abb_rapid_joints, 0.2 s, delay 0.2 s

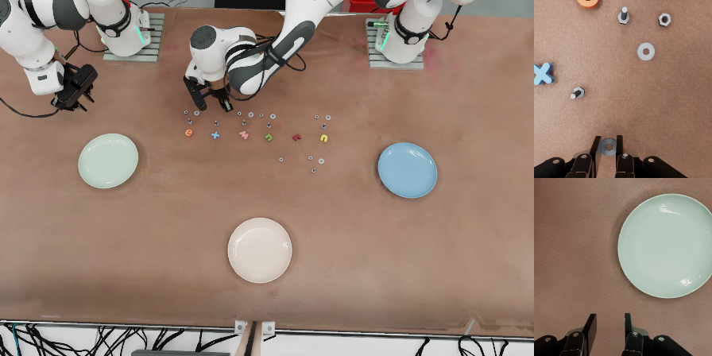R joints 6 -23 -7 -160 -5 139 -59, 361 -530 174, 0 1 -100, 88 -47 0, 32. L joints -50 50 -20 -82 17 126 -14, 279 -127 37, -4 2 -100, -89 -46 2, 19. Camera 870 25 1033, -31 0 -95, -2 100 1
T_ROB_R: MoveAbsJ [6.0,-23.2,-7.2,-160.5,-4.6,138.6,-59.4], vmax, fine, tool0;
T_ROB_R: g_MoveTo 32.3;
T_ROB_L: MoveAbsJ [-50.1,50.1,-20.0,-82.4,17.4,126.4,-13.6], vmax, fine, tool0;
T_ROB_L: g_MoveTo 18.8;

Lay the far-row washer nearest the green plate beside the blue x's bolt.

T_ROB_R: g_MoveTo 31.9;
T_ROB_L: MoveAbsJ [-51.6,54.0,-18.4,-78.9,19.3,128.2,-13.9], vmax, fine, tool0;
T_ROB_L: g_MoveTo 0.1;
